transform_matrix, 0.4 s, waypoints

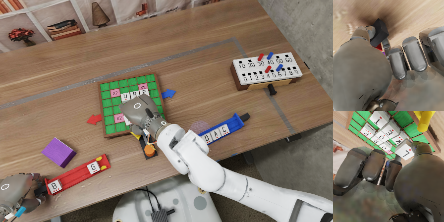R 497 16 102, 29 3 -96, -96 -2 -29, 30, tips -62 -144 230, -60 -183 231, -30 -138 133, -6 -138 135, 8 -150 123. L 393 350 22, 0 0 -100, 99 14 0, 15, tips -60 153 217, -62 179 220, -35 150 122, -17 156 123, 5 158 114. Camera 173 11 783, 41 -15 -90, -35 -94 0
right matrix: 0.027 -0.957 0.289 0.497 -0.999 -0.020 0.026 0.016 -0.019 -0.290 -0.957 0.102; gripper: 0.030; thumb: -0.062 -0.144 0.230; index: -0.060 -0.183 0.231; middle: -0.030 -0.138 0.133; ring: -0.006 -0.138 0.135; little: 0.008 -0.150 0.123
left matrix: -0.143 0.990 -0.003 0.393 0.990 0.143 0.000 0.350 0.000 -0.003 -1.000 0.022; gripper: 0.015; thumb: -0.060 0.153 0.217; index: -0.062 0.179 0.220; middle: -0.035 0.150 0.122; ring: -0.017 0.156 0.123; little: 0.005 0.158 0.114

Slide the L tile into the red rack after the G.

right matrix: 0.066 -0.927 0.369 0.463 -0.998 -0.053 0.045 0.054 -0.022 -0.371 -0.928 0.100; gripper: 0.022; thumb: -0.063 -0.143 0.231; index: -0.060 -0.184 0.231
left matrix: -0.144 0.990 -0.003 0.393 0.990 0.144 0.001 0.350 0.001 -0.003 -1.000 0.022; gripper: 0.010
